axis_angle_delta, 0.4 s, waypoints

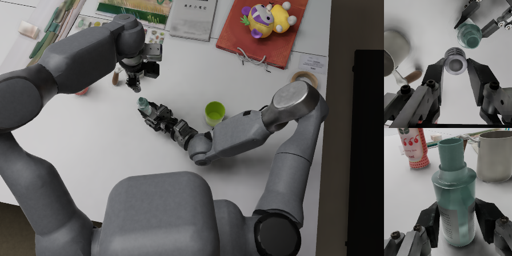R 483 111 53, 68 68 -29, 71 -71 0, 41. L 509 115 174, 2 7 -100, -100 8 -1, 26. Camera 22 -45 1159, 31 -1 -95, -7 -100 -1

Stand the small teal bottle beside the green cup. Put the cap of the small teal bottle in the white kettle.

right position: -4.3 -5.6 3.0; rotation: 0.06 -0.15 0.99 2.1; gripper: 0.0
left position: 11.1 1.4 -1.7; rotation: 0.40 -0.14 -0.90 31.6; gripper: 0.0
